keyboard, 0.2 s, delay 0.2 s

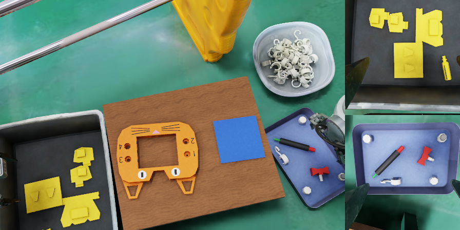R 400 996 293, 13 99 9, 52 0 -85, 100. L -386 985 196, 44 89 10, 22 -1 -98, 101. Camera 1193, 0 94 35, 100 0 0

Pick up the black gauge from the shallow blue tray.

R> a1 w3
